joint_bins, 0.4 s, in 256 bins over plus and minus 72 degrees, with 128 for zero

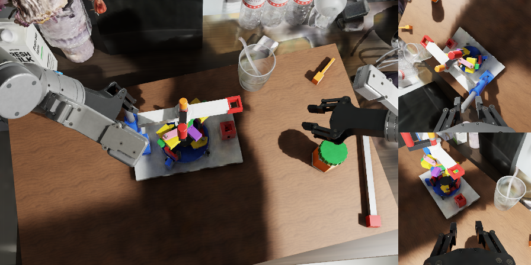R joints 33 93 -57 -108 67 5 36, 401 -255 274, 46 70 -54, 82 -57 -4, 30. L joints -107 45 98 -93 -26 -4 -72, 443 79 370, 5 -44 -90, -62 69 -37, 24. Camera 169 19 1042, 31 -7 -95, -23 -97 0

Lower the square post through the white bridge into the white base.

119 161 99 113 145 99 103 104 115 93 143 136 145 117 129 87
